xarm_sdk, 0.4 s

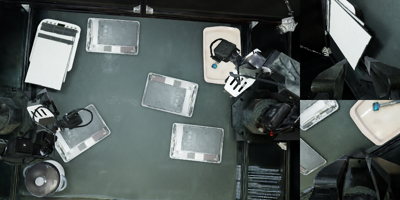R 119 -322 158, 0 -2 -100, 76 -65 1, 26. L 74 299 93, 82 13 -56, -55 -12 -82, 28. Camera 6 -12 840, 7 -6 -100, 0 -100 6
right.set_servo_cartesian([119.2, -322.0, 157.6, 179.6, 0.8, 49.2])
right.set_gripper_position(362)
left.set_servo_cartesian([74.0, 299.2, 93.0, -124.4, -1.5, -80.0])
left.set_gripper_position(390)

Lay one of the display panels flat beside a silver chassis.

right.set_servo_cartesian([124.6, -318.8, 163.7, 179.8, 0.4, 49.8])
right.set_gripper_position(377)
left.set_servo_cartesian([76.9, 314.2, 93.8, -121.9, 0.3, -80.8])
left.set_gripper_position(394)
